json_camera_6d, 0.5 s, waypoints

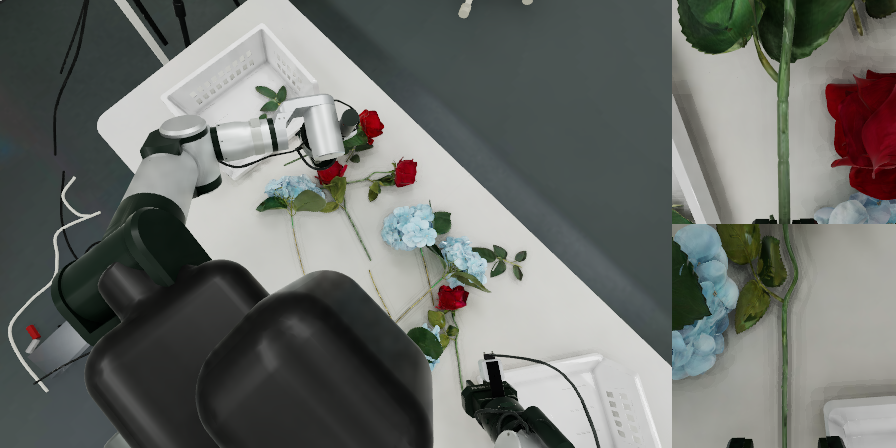R 332 376 862, -3 -12 99, 99 -13 2, 27. L -56 -194 984, -12 0 99, 48 88 5, 4. Camera 1056, 0 -18 -98
{"right": {"position": [0.332, 0.376, 0.862], "rotation": [-0.123, -0.984, -0.128, 0.992, -0.126, 0.017], "gripper": 0.027}, "left": {"position": [-0.056, -0.194, 0.984], "rotation": [0.870, -0.482, 0.106, 0.479, 0.876, 0.053], "gripper": 0.004}}

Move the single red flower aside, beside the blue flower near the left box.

{"right": {"position": [0.331, 0.376, 0.862], "rotation": [-0.123, -0.984, -0.128, 0.992, -0.126, 0.018], "gripper": 0.026}, "left": {"position": [-0.062, -0.174, 0.955], "rotation": [0.907, -0.416, 0.066, 0.416, 0.909, 0.015], "gripper": 0.000}}
